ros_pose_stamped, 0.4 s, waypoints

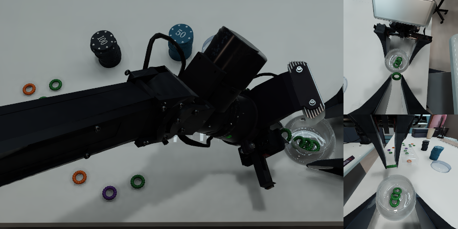R 291 -156 25, 1 94 -35, 100 -1 0, 74. L 280 -100 71, 12 -63 -77, -98 -20 0, 20. Camera 5 3 685, 45 6 -89, 0 -100 -7
right_pose: {position: {x: 0.2913, y: -0.1560, z: 0.0249}, orientation: {x: -0.583, y: -0.580, z: -0.404, w: 0.401}}
right_gripper: {position: 0.0736}
left_pose: {position: {x: 0.2799, y: -0.1001, z: 0.0708}, orientation: {x: 0.727, y: -0.595, z: 0.263, w: 0.219}}
left_gripper: {position: 0.0202}

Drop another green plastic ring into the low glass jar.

right_pose: {position: {x: 0.2913, y: -0.1559, z: 0.0251}, orientation: {x: -0.583, y: -0.580, z: -0.404, w: 0.401}}
right_gripper: {position: 0.0327}
left_pose: {position: {x: 0.2852, y: -0.1315, z: 0.0754}, orientation: {x: 0.721, y: -0.593, z: 0.277, w: 0.229}}
left_gripper: {position: 0.0000}
